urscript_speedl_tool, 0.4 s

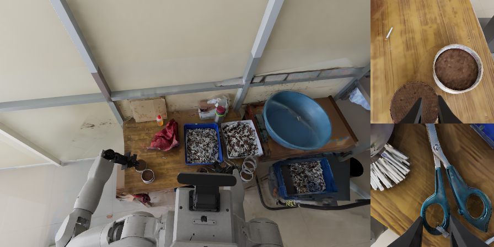R 238 1404 380, -18 97 17, 69 0 73, 25. L -309 1309 426, 67 74 -3, -5 0 -100, 15. Camera 1432, 0 87 49, 100 0 0

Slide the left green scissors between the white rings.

speedl(in_tool([-0.024, -0.013, -0.049, 0.01, 0.01, -0.08]), a=5) # right
rq_move(255) # right
speedl(in_tool([0.000, 0.000, 0.000, 0.00, 0.00, 0.00]), a=5) # left
rq_move(208) # left
